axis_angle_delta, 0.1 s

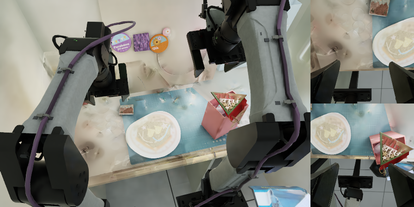R 277 -215 302, 47 2 -88, 2 -100 -1, 87. L 326 90 197, 42 -2 -91, -7 -100 -1, 87. Camera -114 32 702, 60 -13 -79, -22 -98 -1

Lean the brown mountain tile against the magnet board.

left position: 2.1 -1.4 -3.0; rotation: -0.30 -0.31 -0.90 2.7
